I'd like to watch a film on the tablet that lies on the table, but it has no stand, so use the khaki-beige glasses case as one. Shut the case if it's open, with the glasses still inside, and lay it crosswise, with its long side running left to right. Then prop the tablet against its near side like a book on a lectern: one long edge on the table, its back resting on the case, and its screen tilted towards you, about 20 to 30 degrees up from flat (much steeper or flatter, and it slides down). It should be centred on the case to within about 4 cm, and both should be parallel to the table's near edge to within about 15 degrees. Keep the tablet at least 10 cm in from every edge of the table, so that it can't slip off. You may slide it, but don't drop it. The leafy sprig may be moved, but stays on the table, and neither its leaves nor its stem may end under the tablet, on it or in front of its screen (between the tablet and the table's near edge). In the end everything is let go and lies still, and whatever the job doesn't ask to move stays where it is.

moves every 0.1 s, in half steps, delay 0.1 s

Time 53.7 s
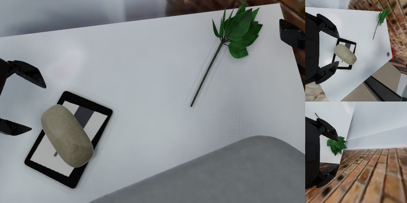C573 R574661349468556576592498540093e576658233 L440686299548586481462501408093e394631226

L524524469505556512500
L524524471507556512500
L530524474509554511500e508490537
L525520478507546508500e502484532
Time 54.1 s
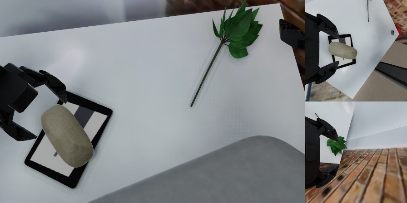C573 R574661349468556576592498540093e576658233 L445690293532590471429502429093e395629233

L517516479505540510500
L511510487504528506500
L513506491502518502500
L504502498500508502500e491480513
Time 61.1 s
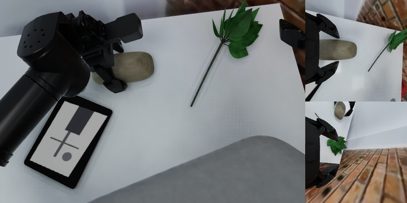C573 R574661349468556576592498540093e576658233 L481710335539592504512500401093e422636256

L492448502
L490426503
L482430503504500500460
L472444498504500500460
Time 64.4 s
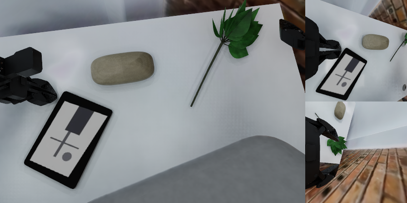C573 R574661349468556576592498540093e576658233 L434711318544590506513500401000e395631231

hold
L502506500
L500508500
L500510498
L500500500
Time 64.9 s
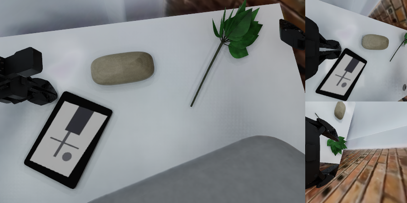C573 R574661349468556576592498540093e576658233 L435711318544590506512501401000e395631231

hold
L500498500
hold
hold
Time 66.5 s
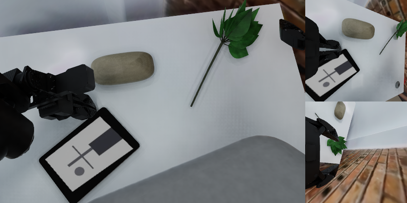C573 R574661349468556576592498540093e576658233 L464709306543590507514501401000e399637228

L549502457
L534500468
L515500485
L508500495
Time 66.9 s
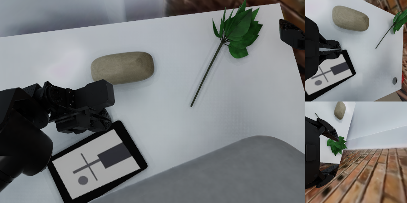C573 R574661349468556576592498540093e576658233 L471710300543590506513500401000e401639226

hold
hold
hold
hold
R488506493498494498460 L500494500
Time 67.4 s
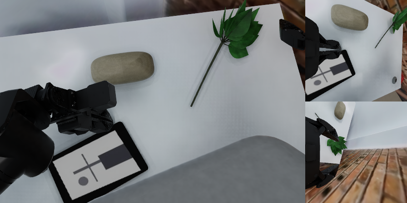C573 R574661349468556576592498540093e577658232 L471710299544590506513500401000e401639226

R479510487496490498460 L498486502
R452524471492476496460 L496468506
R428534460490466493460e552492477 L493454512
R407548444487456489474e563486478 L484448503502498502530
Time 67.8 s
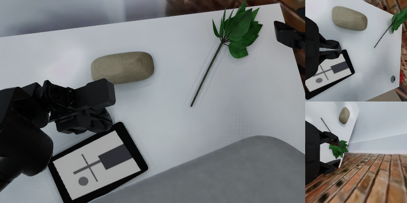C573 R565665344458560568584498553046e581657231 L471705300543590505513499401000e399638226

R396556433483450487485 L475448490502494502530
R386558431483446485495 L458452471502486502525
R388558433485444485500 L447458457500482502509
R386558431485444483500 L433474442500478502500
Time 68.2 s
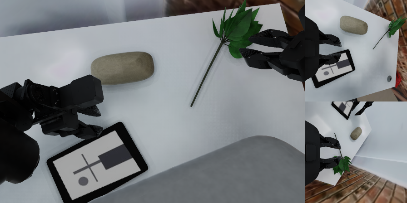C573 R543676331444571542559498581031e591654231 L463695295541591509522500402030e394633220

R388558433487446481500 L426484435500476504500
R388556433491446479500 L422494429498474504500
R390556433493446480500 L422496431500474504500
R390556433495444480500 L422506431498474504500
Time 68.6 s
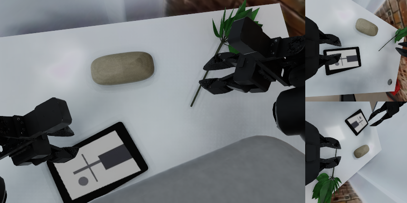C573 R520687317444581515524499597031e594651240 L449694282537591516539501408030e389627202

R390556433497444480500 L424512433498474504500
R390556433499446478500 L433528442498478504500
R390554433501446478500 L443544448498480504500
R403548442503450482500 L458548459498484502500e530502434
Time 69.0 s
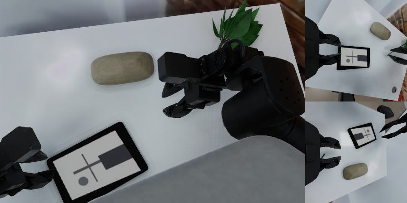C573 R498699303455589494485499599031e587650252 L435699271532592521553501415030e390623183

R419542453503458484500 L468544468498488500500e527506452
R446528469501474488500 L479530481498494500500
R463516480500482492500 L485518487
R486508493500492496500e491488521 L492506496
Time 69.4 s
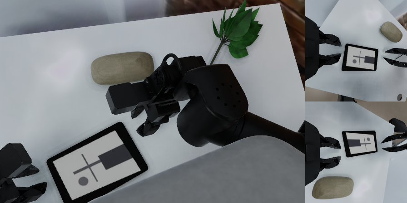C573 R486705296465593486464500593031e577649259 L431705266531593522557500418030e394623176

R496502498e501490516 L496502498
hold
hold
hold
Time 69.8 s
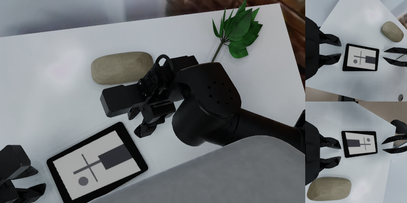C573 R485705296465593486463500593031e577648261 L431705266531593521557500418030e394623176

hold
R498506498 L504502504
R496510498502498500500 L509504509500504500500
R494518494500494500500 L513510509500508500500
R495522492500494500500 L513512511500508500500
R497520492 L510514507
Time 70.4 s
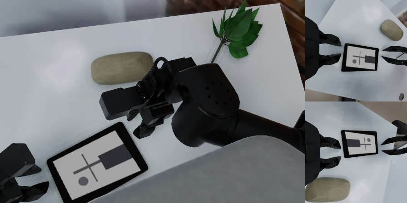C573 R485708296466593486461499592031e576648261 L433707267531593520554500416030e393624177

R495516492498496498500e500496506 L504514504
R496512496e499494510 L500512500
R498508502 L500508500
R500508500 L500508502
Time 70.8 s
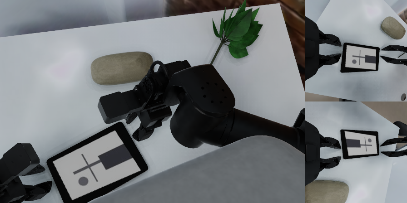C573 R484710295467593485459500591031e576648262 L433710267532593520554500416030e393624179

R500510498 L500508502
R500510498 L500508502
R500510498 L502508502
R498506498 L502504502
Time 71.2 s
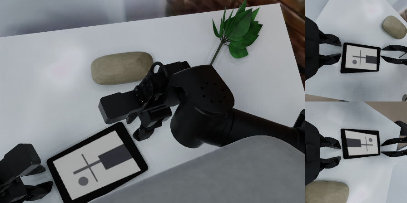C573 R484712295467593485459500591031e576648262 L433711267531593520554500416030e393625179

R500504496
R500504496
R500504496
R500504496
R500504496
R500504498
R500504498
R502504498 L498504500
R502504498 L498506500
R502504498 L498510498
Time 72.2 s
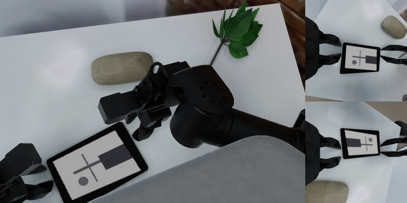C573 R484712295466593485459500591031e576648261 L433711268532593521553500415030e393625179

R502504498 L500500500
R502504498 L500500500500500500500
R502504498 L500498500
R502504498
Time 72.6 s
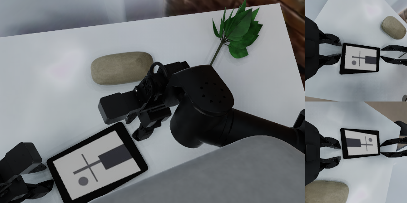C573 R484712295466593485459500591031e576648261 L434711269532592521553501415031e394625179

R498502496 L502500496
R494500494 L506502492498500500500
R493500490 L510500495
R493498488500498502500 L514498497498502498500
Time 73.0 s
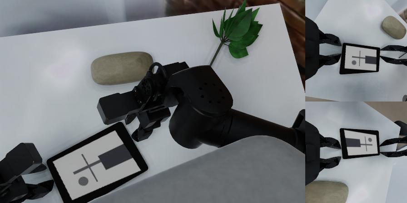C573 R483712294466593485459500591031e575648261 L434711268531593521554501416031e393625180

R489498485 L518496497
R485496481496496504500 L522494497500504496500
R482494475496494504500 L528492498500506494500
R478492471496492504500 L534490496500506492500
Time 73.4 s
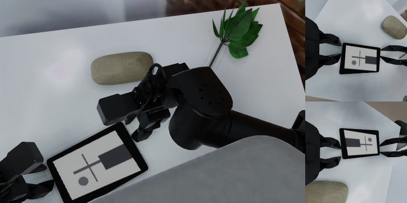C573 R483712294466593485459500591031e575648261 L434711268531593520554501416031e393626180

R478490471498492506500 L534488496498506492500
R476488470500492506500 L534486498499506490500
R476482468503494508500e508500498 L532484498487506485500
R476478468505494510500e514500497 L528482500477506481500
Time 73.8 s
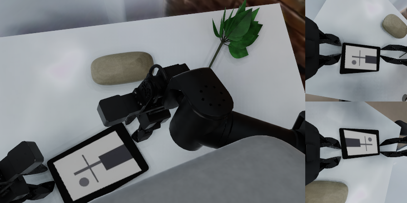C573 R483711295466593488460497592030e576648261 L435711267534593514553493415031e392626184

R476476466500492508500 L522482507475506480500
R478478469496492506500 L517484511473506480500
R478486473476492495500 L515486513489518483500
R480490475459492485500 L513488515505530488500
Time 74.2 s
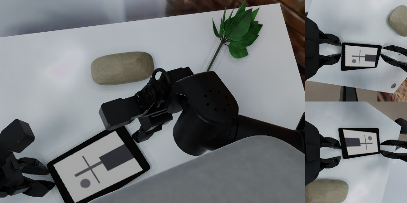C573 R484710293468593484459502591030e575647263 L435710267544590496547474416031e389626193

R475488488461488486500 L518490505507530488500
R476488493467482490500 L518490503507526490500
R482486501484476501500e475460549 L526488504506518492500
R486484505497472512500e506466538 L527486510506512494500
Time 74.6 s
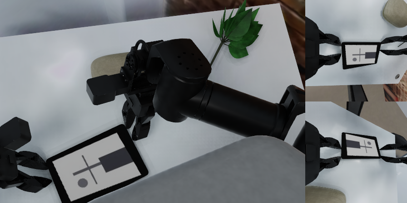C573 R484710293479589460450525583030e568641272 L434710268545589493533476409031e387624197

R498480504503478514500 L535482522508512497500
R502480502505490512500 L536480530512512497500
R504482504503500510500 L540482539508512495500
R507486508500506508500 L541488545504514492500
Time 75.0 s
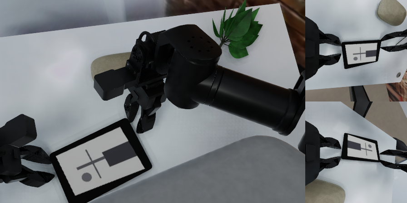C573 R487709297477590463446520582030e572638275 L437709273544589494528479406031e387626200

R509488513498510508500e530490506 L545490553504516492500
R511486513496510508500e530488506 L547490555504516492500
R515486517498508508500 L552490559504518492500
R515486519498510508500 L552490563502520492500
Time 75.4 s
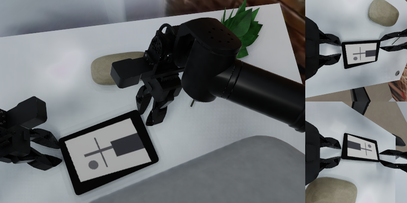C573 R495709303471589464455520587030e579637275 L442709284545589489517480404031e392631212

R517486521497512510500 L556490566503520490500
R515486521497512510500 L556490568503518490500
R515486521500512508500 L556490566502518492500
R513486521500512508500 L556490566502520492500
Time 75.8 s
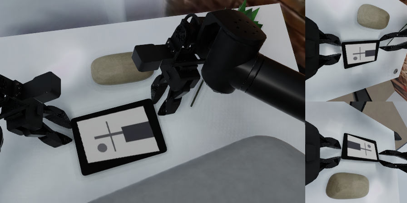C573 R503709310465588468465520592030e585636273 L449708297546588485506479402031e398636226

R509486519497512510500 L557490558503518490500
R505486516497510510500 L553490551502516492500
R496486508500504508500 L546490535502512492500
R488486503500500506500 L539490522502510492500
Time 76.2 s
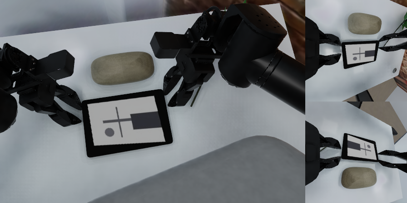C573 R508709314461587470473520594030e588636272 L453708307546587482499480402031e403637235

R480488495500498506500 L532492508500508494500e503490520
R478486493500496506500 L530490502500506494500e497490512
R475486490500496508500 L526490496500504494500
R473486490500496508500 L526490496500504494500
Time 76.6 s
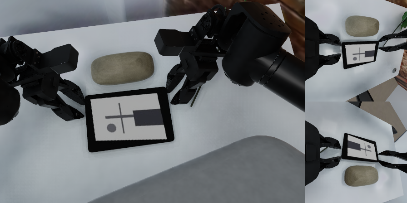C573 R509709315461587470474520594030e589636272 L453708308546587482498480402031e403636238

R475486490500496506500 L526490496500504494500
R475486490500496506500 L528490496500504494500
R475486490500494506500 L528490496500504494500
R475486490502494506500 L526490496500506494500
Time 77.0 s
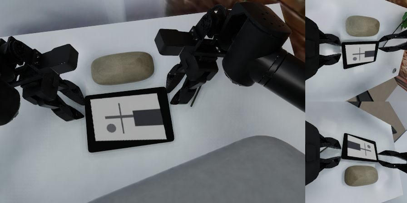C573 R509709315461587470474520594030e589636272 L453709308546587481499480402031e403636238

R475486490502496506500 L526490496500506494500
R474484492502496506500 L528488498504504494500
R474482492504494506500 L528486500506504494500
R474478496510494507500 L528482500510504495500
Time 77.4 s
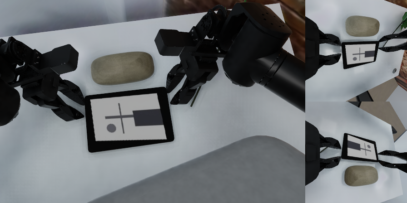C573 R509709315461587471474519595030e590636271 L454708308545587483499481402031e402636237

R474474498513494509500 L528478502512504495500
R476468499517494509500 L530472504518506495500
R476464501521494509500 L530468506522506495500
R474464502523494509500 L528468506524504497500
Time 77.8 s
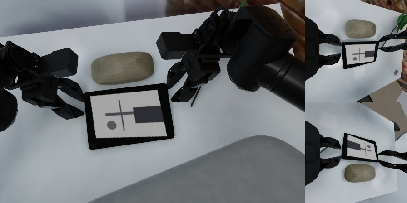C573 R509706317459590482473507596030e593636269 L454705310544589493499493400031e400635233

R472466502523492509500 L528470508524504497500
R472466506521492509500 L527470510522506497500
R471466508521494509500 L527470512522506497500
R469470520517494509500 L524474526518506495500
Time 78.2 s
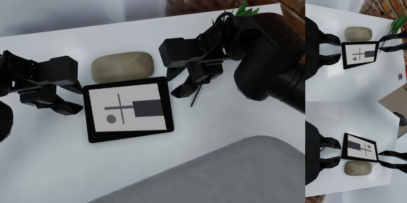C573 R508702321457590496473491596030e597635268 L453701314542590509500510400031e398634229

R466474530514494507500 L524478536514508495500
R466482534506494506500 L524486540504506494500
R466488528498494506500 L524492536496506494500
R469492510494494504500 L527496520494506494500
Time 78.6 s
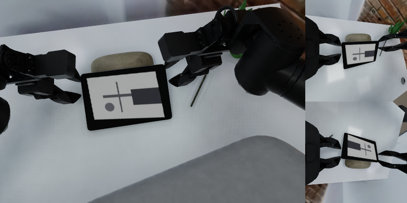C573 R507701329457590500472487595030e596635269 L452700321542590511499512401031e398634232

R472490498494494504500 L528494506496504494500
R478494493496496504500 L522496499496504496500
R484494495 L516498499
R488496497498496502500 L512500501498502498500
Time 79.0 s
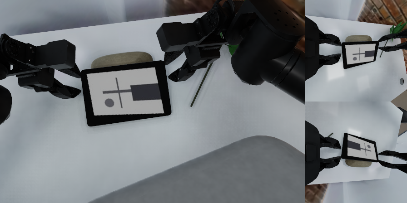C573 R507701330457590497472490596030e593634271 L452700323542590508498510400031e400634235

R492498500496498502500 L506500500
R494498502 L502500500496500498500
R498498504498500500500 L498500502
R504498504 L496500502
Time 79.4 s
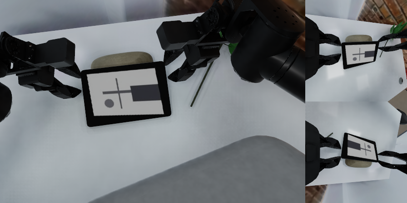C573 R507702330457590495472492596030e593634272 L452701323543590506499508400031e401634236

R506498504 L492500500498500500500
R506498502 L494500500
hold
hold
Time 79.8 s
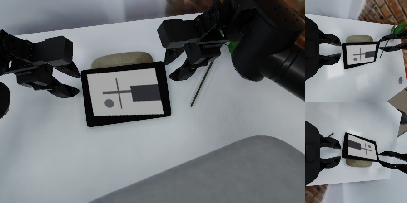C573 R508702331457590495472492596030e593634272 L451701323543590506499507400031e401634236

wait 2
R510498503 L490498497
R520498503 L480500497
R538492506498502500540 L460494496500498502540
R548484507496504500540 L448486493498494500540
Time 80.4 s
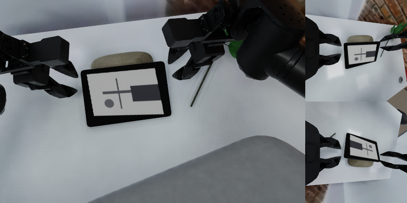C573 R512701331457590494472493596039e595633271 L448701323543590505499507400039e399633235

R544454509496514500540 L452456495496486500540
R532430506494522500535 L462432496494478500535
R522418505494522500523 L474420498494476500523
R521422509496522500513 L474424498494478500513
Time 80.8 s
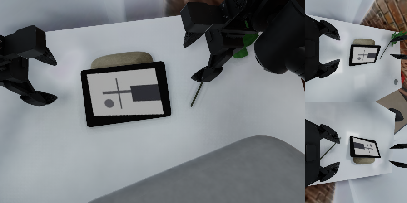C573 R520688332457590495488499599090e601629271 L439688321543590507514501401090e395629233

R513442509498514502505 L482442501498486500505
R508462504498508502500 L488462503500490500500
R504484502 L496484500
R500492502 L498494500
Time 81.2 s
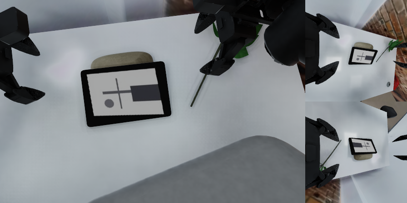C573 R522682333456590497493501600092e602627272 L437681321542590509520500402093e393627233

hold
hold
hold
hold
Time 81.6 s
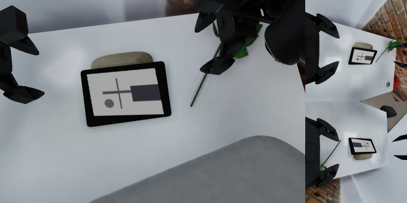C573 R522682333456590497493501600092e602627272 L437681321542590509520500402093e393627233

hold
hold
hold
hold
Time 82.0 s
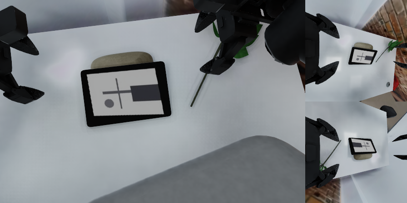C573 R522682333456590497493501600092e602627272 L437681321542590509521500402093e393627233

hold
hold
hold
hold
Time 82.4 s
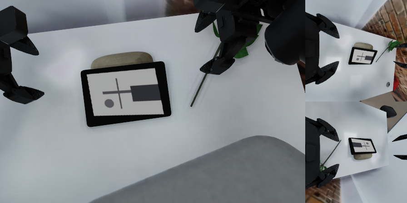C573 R522682333456590497493500600092e602627272 L437681321542590509521500402093e393627233

done
